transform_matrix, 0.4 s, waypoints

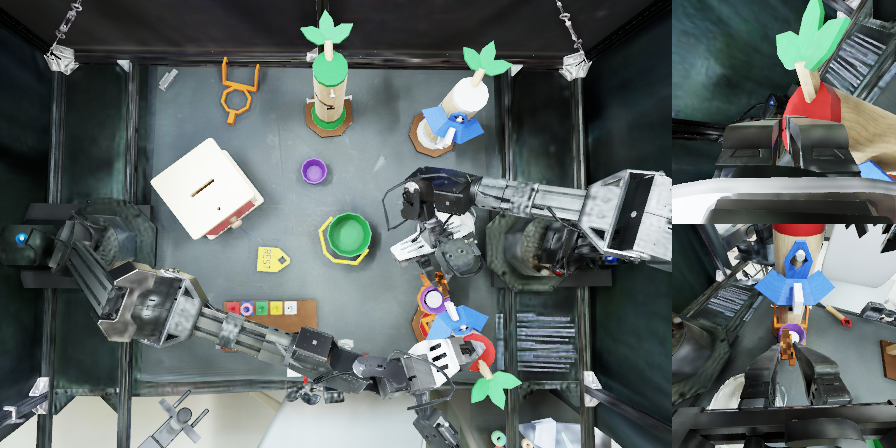R -66 -232 127, -81 -31 -50, -37 93 2, 17. L -169 -255 244, 2 -94 -34, -47 29 -84, 0. Camera 2 -3 852, 6 -3 -100, 0 -100 3
right matrix: -0.462 -0.368 -0.807 -0.066 -0.203 0.929 -0.308 -0.232 0.863 0.022 -0.504 0.127; gripper: 0.017
left matrix: -0.883 -0.469 0.025 -0.169 -0.178 0.286 -0.941 -0.255 0.434 -0.836 -0.336 0.244; gripper: 0.000

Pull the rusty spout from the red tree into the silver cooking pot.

right matrix: -0.818 -0.440 -0.371 -0.003 -0.412 0.898 -0.158 -0.256 0.402 0.024 -0.915 0.130; gripper: 0.000
left matrix: -0.877 -0.479 0.029 -0.168 -0.186 0.283 -0.941 -0.253 0.443 -0.831 -0.337 0.265
